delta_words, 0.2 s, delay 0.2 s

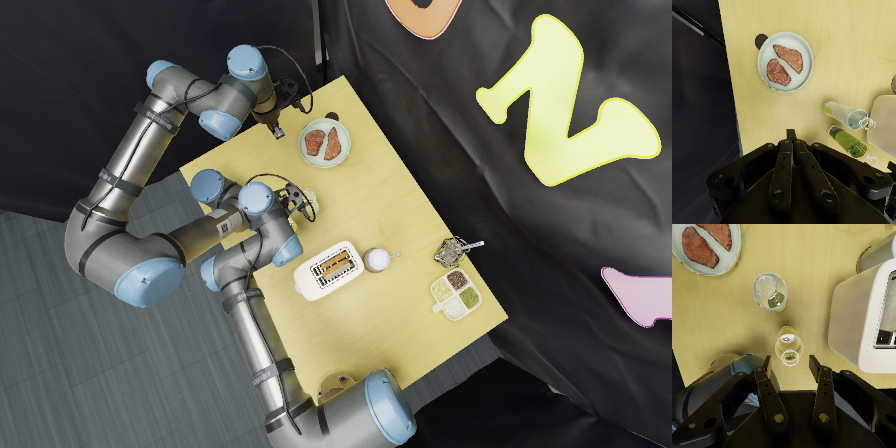R -180 936 158, 0 100 1, 52 1 -86, 60. L -189 861 424, 0 100 -1, 50 -1 -86, 0. Camera 1158, 0 99 15, 100 0 0

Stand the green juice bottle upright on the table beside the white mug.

R down 11 tipaway 0 close 41 L right 0 close 1
